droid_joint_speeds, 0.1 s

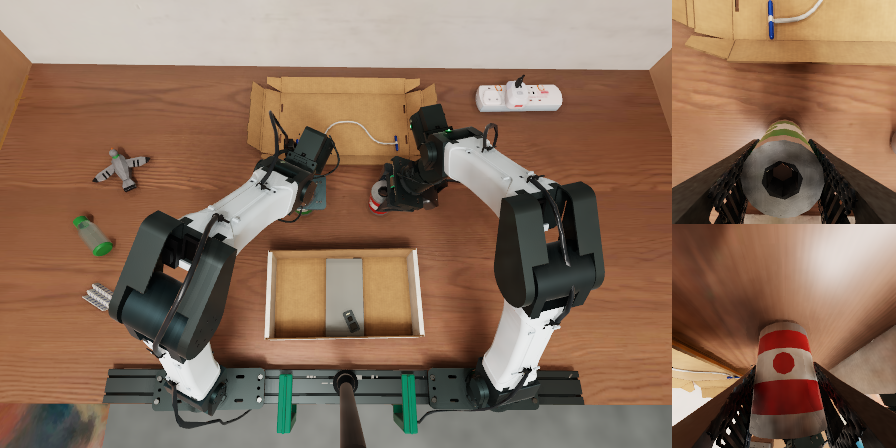R joints 13 121 82 -44 -30 103, 381 -79 45, -1 50 -87, -100 -2 0, 52. L joints -27 111 71 -32 -8 -26, 384 93 47, 33 1 -94, 2 -100 0, 53. Camera 65 30 790, 32 -1 -95, 0 -100 1

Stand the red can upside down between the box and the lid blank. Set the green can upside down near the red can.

[0.00, -0.01, -0.01, 0.00, 0.00, 0.00, 0.58, 0.00, -0.01, 0.00, -0.01, 0.00, 0.00, 0.58]
